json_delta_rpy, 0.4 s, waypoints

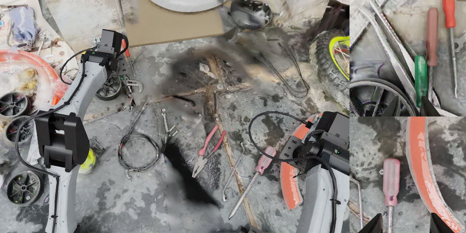R 233 -386 172, 28 -18 -94, -54 -84 -1, 42. L 591 171 77, 51 14 -85, 28 -96 1, 19. Camera 51 -50 859, 40 0 -91, -1 -100 0

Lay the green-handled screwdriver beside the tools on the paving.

{"right": {"position": {"x": 0.1, "y": 0.0, "z": -0.1}, "rotation": {"roll": -0.1, "pitch": 0.0, "yaw": 0.0}, "grip": 0.44}, "left": {"position": {"x": 37.3, "y": -9.2, "z": -22.0}, "rotation": {"roll": 0.3, "pitch": -1.3, "yaw": -1.5}}}
